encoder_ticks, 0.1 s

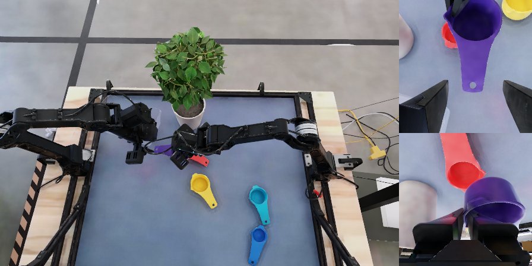R joints -2 123 98 -39 21 33, 76 49 104, 37 39 -84, -76 65 -3, 4. L joints 13 72 53 -44 4 17, 55 167 158, 3 -48 -88, -100 7 -7, 49. Camera -314 1 1035, 43 0 -90, 2 -100 1
2030,3446,3160,1605,2292,2428,4,2193,2868,2653,1546,2099,2243,49

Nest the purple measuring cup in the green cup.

2030,3446,3160,1605,2292,2428,0,2190,2908,2631,1608,2105,2255,50
